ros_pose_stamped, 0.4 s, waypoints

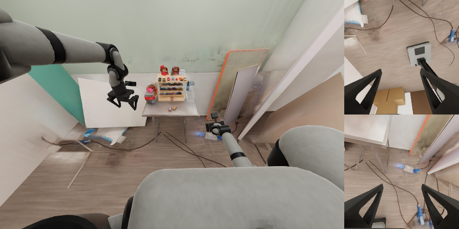R 580 -292 64, 72 -15 -68, 0 -98 22, 89. L 470 293 368, 0 0 -100, -25 -97 0, 89. Base. Camera 67 61 693, 72 -1 -69, -2 -100 0
right_pose: {position: {x: 0.5798, y: -0.2921, z: 0.0639}, orientation: {x: 0.915, y: 0.041, z: 0.389, w: 0.101}}
right_gripper: {position: 0.0893}
left_pose: {position: {x: 0.4703, y: 0.2931, z: 0.3676}, orientation: {x: -0.992, y: 0.128, z: -0.002, w: 0.002}}
left_gripper: {position: 0.0894}
base: {forward: 0.0000, left: 0.0000, turn_left: 0.000}

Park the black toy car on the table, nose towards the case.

right_pose: {position: {x: 0.5799, y: -0.2921, z: 0.0640}, orientation: {x: 0.915, y: 0.041, z: 0.389, w: 0.101}}
left_pose: {position: {x: 0.4703, y: 0.2933, z: 0.3675}, orientation: {x: -0.992, y: 0.128, z: -0.002, w: 0.002}}
base: {forward: 0.0195, left: -0.0057, turn_left: 0.000}
